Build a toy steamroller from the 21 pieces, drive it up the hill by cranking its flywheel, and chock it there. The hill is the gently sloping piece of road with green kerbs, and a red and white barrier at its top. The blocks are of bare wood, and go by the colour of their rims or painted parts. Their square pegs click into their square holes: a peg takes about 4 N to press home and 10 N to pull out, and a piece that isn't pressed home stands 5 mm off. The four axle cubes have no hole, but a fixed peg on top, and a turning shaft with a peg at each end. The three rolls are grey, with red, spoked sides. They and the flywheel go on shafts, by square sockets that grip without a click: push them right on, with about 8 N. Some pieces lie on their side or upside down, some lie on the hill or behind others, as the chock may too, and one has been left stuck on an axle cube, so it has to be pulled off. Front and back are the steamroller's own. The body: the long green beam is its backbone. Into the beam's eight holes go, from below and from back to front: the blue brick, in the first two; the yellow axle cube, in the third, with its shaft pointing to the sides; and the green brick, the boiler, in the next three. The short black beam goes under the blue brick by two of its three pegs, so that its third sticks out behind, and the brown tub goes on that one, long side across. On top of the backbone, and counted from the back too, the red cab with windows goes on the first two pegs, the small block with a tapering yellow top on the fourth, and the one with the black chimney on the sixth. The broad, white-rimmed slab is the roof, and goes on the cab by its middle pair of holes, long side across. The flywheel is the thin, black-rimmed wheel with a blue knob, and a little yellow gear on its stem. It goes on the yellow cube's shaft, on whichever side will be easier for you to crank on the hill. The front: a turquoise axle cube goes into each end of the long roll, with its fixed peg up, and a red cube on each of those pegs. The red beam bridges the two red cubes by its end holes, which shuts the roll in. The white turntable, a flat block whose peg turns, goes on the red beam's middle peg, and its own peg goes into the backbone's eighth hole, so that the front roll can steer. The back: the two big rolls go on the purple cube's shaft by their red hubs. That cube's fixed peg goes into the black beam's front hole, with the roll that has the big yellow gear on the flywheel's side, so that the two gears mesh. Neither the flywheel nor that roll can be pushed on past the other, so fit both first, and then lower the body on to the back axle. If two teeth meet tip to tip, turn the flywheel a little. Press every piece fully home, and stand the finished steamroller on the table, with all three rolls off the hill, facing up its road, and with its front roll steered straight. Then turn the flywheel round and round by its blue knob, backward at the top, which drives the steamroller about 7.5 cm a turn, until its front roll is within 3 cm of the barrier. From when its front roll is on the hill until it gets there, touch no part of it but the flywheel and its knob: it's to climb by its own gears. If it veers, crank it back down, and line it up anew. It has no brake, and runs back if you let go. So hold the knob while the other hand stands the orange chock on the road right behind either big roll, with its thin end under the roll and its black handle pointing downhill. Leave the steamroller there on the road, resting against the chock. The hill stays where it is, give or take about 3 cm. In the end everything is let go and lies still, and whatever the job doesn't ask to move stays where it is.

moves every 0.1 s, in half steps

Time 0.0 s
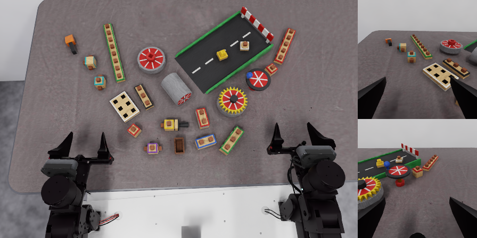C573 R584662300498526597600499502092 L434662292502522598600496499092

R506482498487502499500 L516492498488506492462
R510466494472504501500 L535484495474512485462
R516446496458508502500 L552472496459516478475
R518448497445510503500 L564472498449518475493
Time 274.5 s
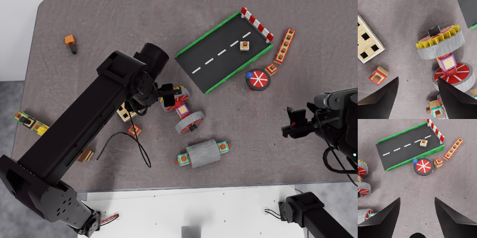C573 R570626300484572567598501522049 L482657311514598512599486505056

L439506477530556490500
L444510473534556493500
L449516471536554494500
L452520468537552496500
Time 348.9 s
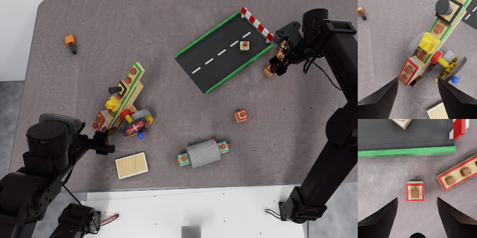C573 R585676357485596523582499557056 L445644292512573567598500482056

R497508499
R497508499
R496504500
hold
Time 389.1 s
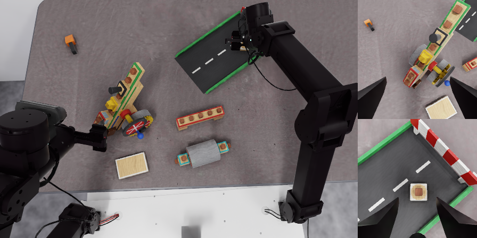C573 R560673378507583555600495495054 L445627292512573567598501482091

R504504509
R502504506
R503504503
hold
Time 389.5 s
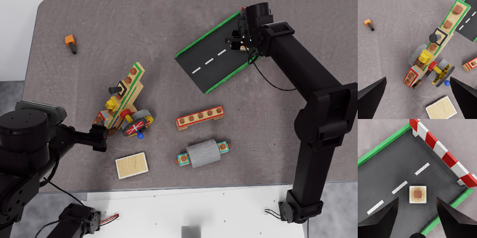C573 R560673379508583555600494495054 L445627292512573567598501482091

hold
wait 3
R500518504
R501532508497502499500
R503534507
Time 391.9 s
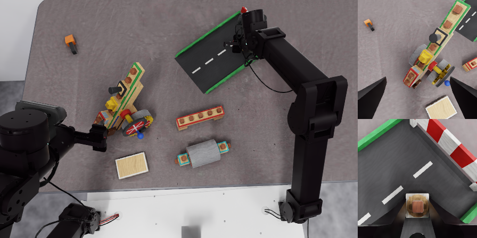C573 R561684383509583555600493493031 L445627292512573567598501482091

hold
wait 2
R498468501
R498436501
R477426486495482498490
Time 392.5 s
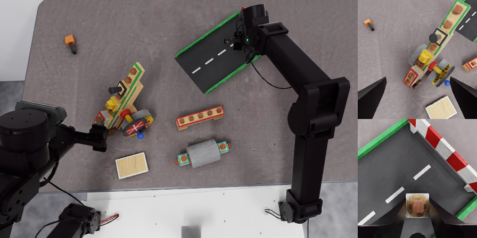C573 R561678383509584554600493495031 L445627292512573567598501482091

R458434465490464496490
R444460447484450493490
R435478440483442494490
R436488438485442495490
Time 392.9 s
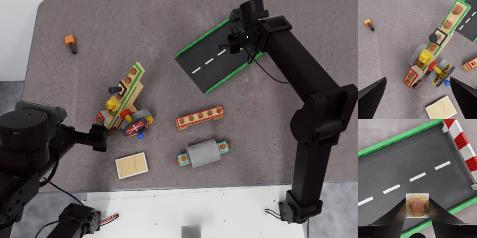C573 R551671373498588547596489525031 L445627292512573567598501482091

R438490437486440497490
R442488437488442498490
R442488437489440500490
R442488433489440500490
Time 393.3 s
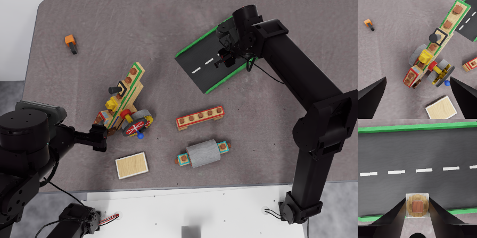C573 R541670361485592536581490558031 L445627292512573567598501482091

R444488430490440502490
R447488427493440503490
R448486424494440507490
R449484423495440509490
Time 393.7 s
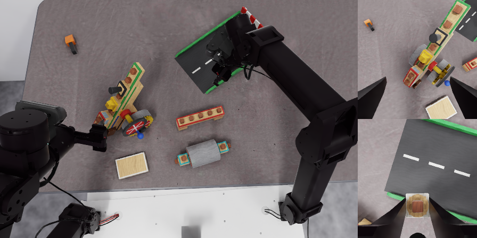C573 R533670349475594525558494581031 L445627292512573567598501482091

R451482423495440509490
R452482420496440510490
R455482417494442513490
R458480413495442515490
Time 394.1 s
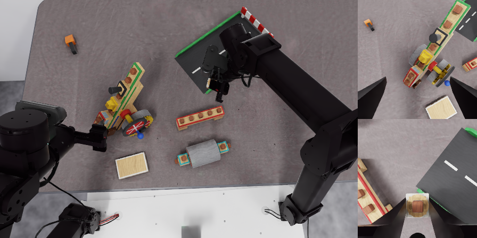C573 R525668333464593509522499598031 L445627292512573567598501482091

R460478413496442517490
R463478414497442519490
R464480411498442520490
R469492418498448520490
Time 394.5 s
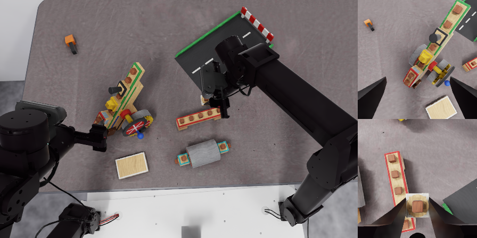C573 R519666318456590494487501599031 L445627292512573567598501482091

R472500425498452520490
R481518454498470516490
R487530479498486512490
R491518495499496507490
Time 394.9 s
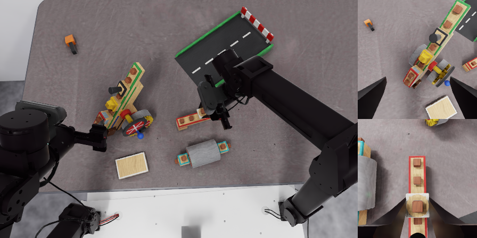C573 R517671310454587486471500596031 L445627292512573567598501482091

R490502497499500507490
R491492495498500505490
R493490494496500506490
R495490493496498506490
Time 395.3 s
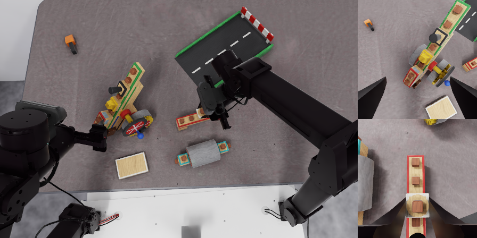C573 R517672311453587486470499596031 L445627292512573567598501482091

R494492491496498506490
R496492495
R498494496
R499496498
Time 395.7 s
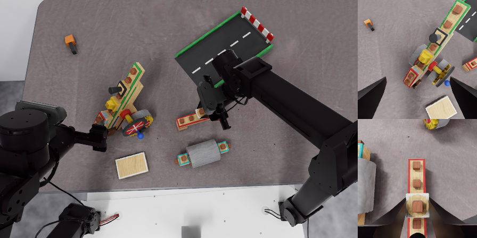C573 R516671310451586485470500595031 L445627292512573567598501482091

hold
hold
hold
R500506500500500504490
R500512500499502507490
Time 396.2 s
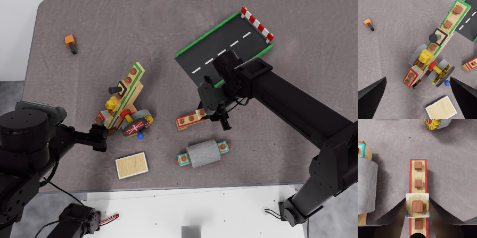C573 R517672309450585484470501595031 L445627292512573567598501482091

R499514503498502512490
R497508503501500508490
R497504503
R496504502
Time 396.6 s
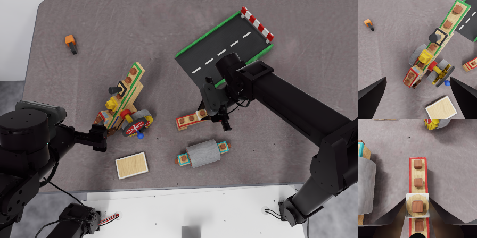C573 R517673309447583484471500596031 L445627292512573567598501482091

R496504502
R496504502
R498508501
R498510501
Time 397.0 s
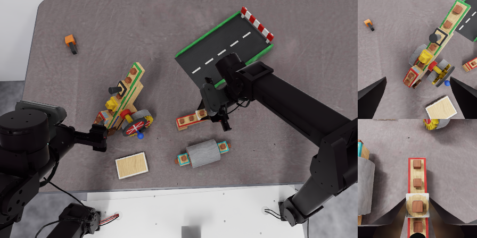C573 R517674310446583484471499596031 L445627292512573567598501482091

R500508500
R500506500
R500506500
R500506500
R500504500
R500504500
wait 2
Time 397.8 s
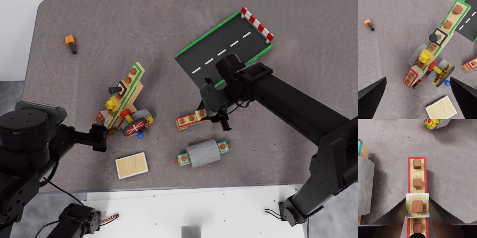C573 R517674310446583484471499596031 L445627292512573567598501482091

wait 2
R502508499
R506516498498500496490
R507522497498500494490
R511530495496500491490
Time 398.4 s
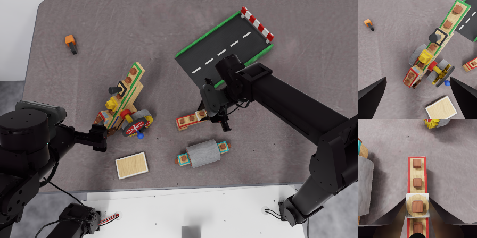C573 R517675310446583484471499596031 L445627292512573567598501482091

R514532497497500488490
R516532498499502487490
R516532498499502487490
R516532498499502487490
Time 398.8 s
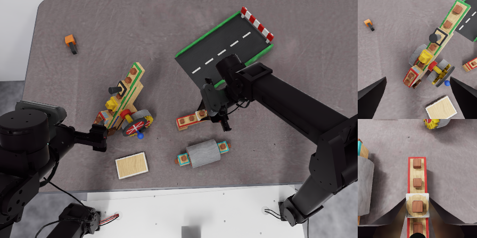C573 R517675310445582483471500596031 L445627292512573567598501482091

R511522500501500491490
R503512503502500495490
R502508504503500497490
R500506504504500498490
R502508504
R502508504
R502510504
R502510504
R502508504
R502508504
R502508504
R502508504
R502508504
R502508504
R502508504
R502508504
R502508504
R505512502501500493490
R509516501501500491490
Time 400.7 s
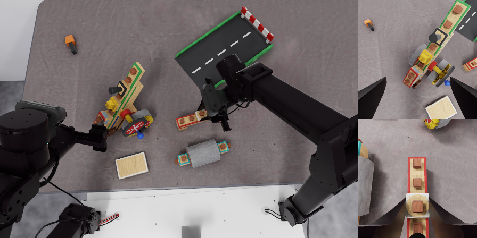C573 R516675310445582484471499596031 L445627292512573567598501482091

R514524498500500489490
R518534497498502486490
R520536496497502486490
R524540495497502482490
R524540495497500482490
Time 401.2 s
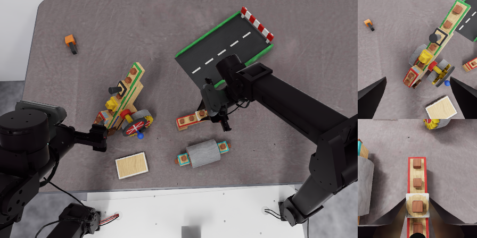C573 R516675310445582483471500596031 L445627292512573567598501482091

R522538495497500482490
R514526498500500489490
R505512502502500495490
R502508504503500497490
R500504504504500498490
R500504504
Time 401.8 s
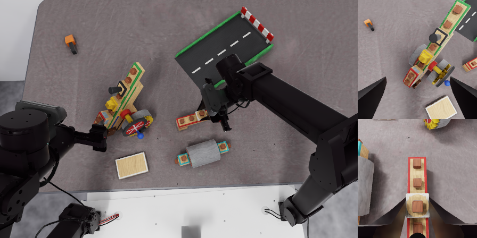C573 R516675310445582483471500596031 L445627292512573567598501482091

R502506504
R503508503
R503508503
R503508503
R503508503
R503508503
R503508503
R503508503
R503508503
R503508503
R503508503
R503508503
R507514501501502493490
R511518500500502489490
R516528498498502486490
R521538494498500484490
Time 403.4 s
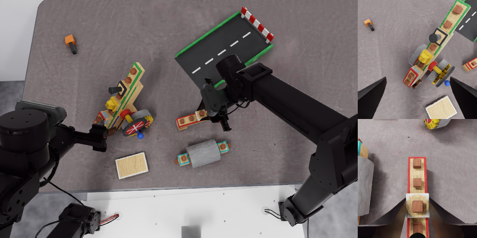C573 R516675310445582483471500596031 L445627292512573567598501482091

R526542494497502482490
R529548492495502478490
R529548492495502478490
R529546492497502477490
R518530497500500485490
R507514501503500492490
R503508503502500495490
R500502504504500498490
R502504504
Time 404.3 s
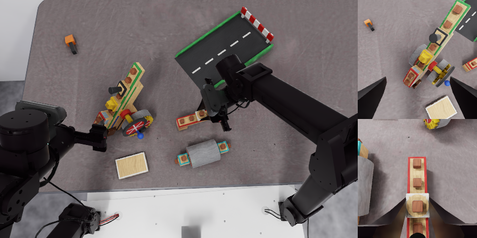C573 R516675310445582483471499596031 L445627292512573567598501482091

R503506503
R503506503
R503506503
R503506503
R503506503
R503506503
R503506503
R503506503
R503506503
R503506503
R503506503
R503506503
R509514501501500491490
R513520499499500487490
R519532494498502484490
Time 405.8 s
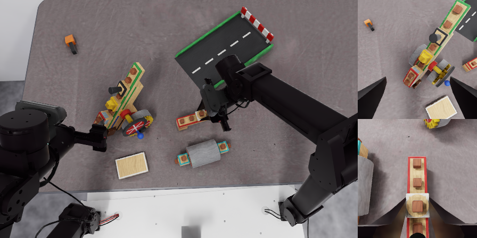C573 R516676310445582483470500596031 L445627292512573567598501482091

R527544491495502483490
R531548492495502478490
R537554489494502474490
R537552489494502474490
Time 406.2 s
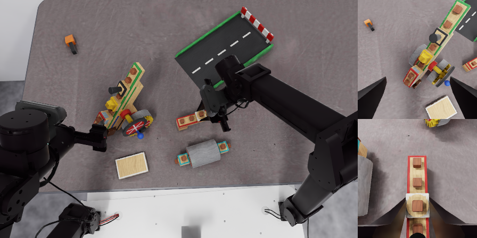C573 R516677310445582483470500596031 L445627292512573567598501482091

R535546490497502476490
R523526497500502485490
R508506503503500492490
R504500505505500496490
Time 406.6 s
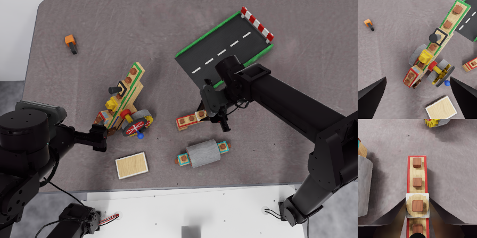C573 R516677310445582483470500596031 L445627292512573567598501482091

R500494504504500498490
R502496504
R503498501
R505498502
R505498502
R503498503
R505498502
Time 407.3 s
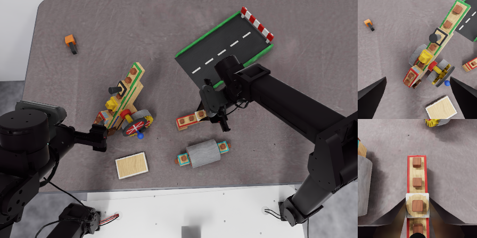C573 R516677310446583484470499595031 L445627292512573567598501482091

R504498500
R502498499
hold
hold
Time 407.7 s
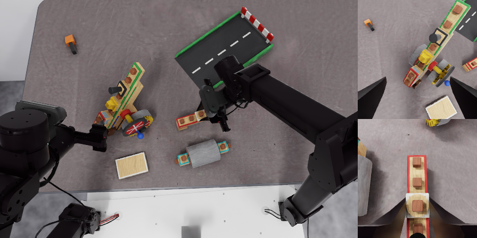C573 R516677310446583484470499595031 L445627292512573567598501482091

hold
R501500502500500500514
R501500502501500502514
R500500500501500502512
R495496498
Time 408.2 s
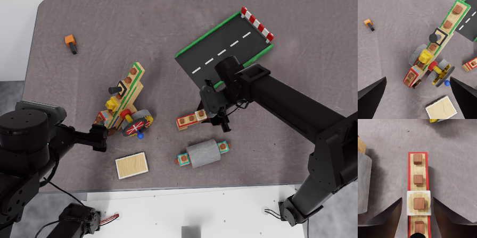C573 R517677310448584484470499596044 L445627292512573567598501482091

R493494499
R495494498
R495496498
R495498498
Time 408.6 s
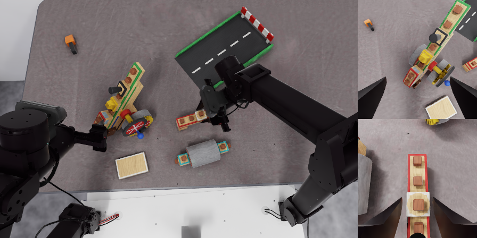C573 R517677310447583484470499595044 L445627292512573567598501482091

hold
hold
hold
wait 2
R513470506 L510490509497512510460
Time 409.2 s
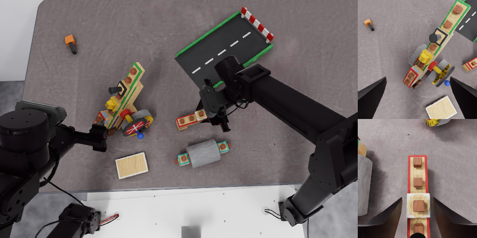C573 R516676310446583484470499595044 L445627292512573567598501482084

R525440509 L522482517495524519460
R550426512500518496500 L533478528493540531461
R569430511499532492500 L539478532492550538480
R580446511497546488500 L544482534491554541492
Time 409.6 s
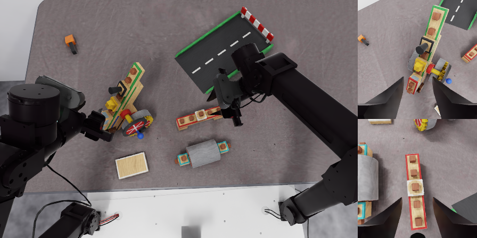C573 R525662313445583492482497598044 L452622298514578561589517457040

R584458511498554486500 L547488531491556541500
R584466509499558487500 L549494530492556540500
R584468509502560488500 L553498528492558540500
R583472507503562490500 L554502528492558538500
